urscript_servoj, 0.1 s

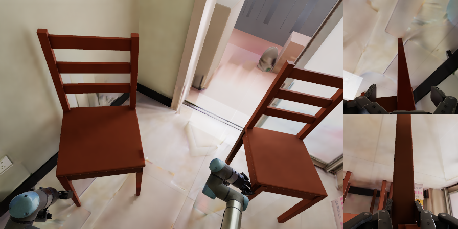R joints 60 -87 107 -137 -146 55, 427 -658 364, -20 -84 -51, 98 -19 -7, 37. L joints 72 -126 113 -105 -83 -16, 379 353 409, 47 -2 -88, 1 100 -2, 87. Camera -10 8 1447, 66 -15 -74, -5 -99 16
servoj([1.0417, -1.5184, 1.8649, -2.3891, -2.5456, 0.9593]) # right
rq_move(148) # right
servoj([1.2521, -2.1935, 1.9649, -1.8275, -1.4530, -0.2712]) # left
rq_move(0) # left

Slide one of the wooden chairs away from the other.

servoj([1.0068, -1.5452, 1.9070, -2.4936, -2.5177, 0.8652]) # right
rq_move(255) # right
